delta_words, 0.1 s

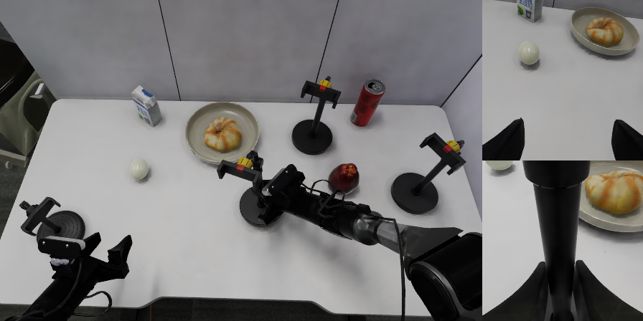R 39 740 361, -66 52 55, 64 -1 77, 16. L -257 670 213, 22 53 82, 97 -19 -14, 62. Camera 846, -1 86 51, 100 1 0

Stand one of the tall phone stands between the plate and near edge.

R left 27 up 46 tipaway 3 ccw 4 tipleft 5 close 16 L right 17 down 15 away 18 ccw 1 tipright 5 close 15
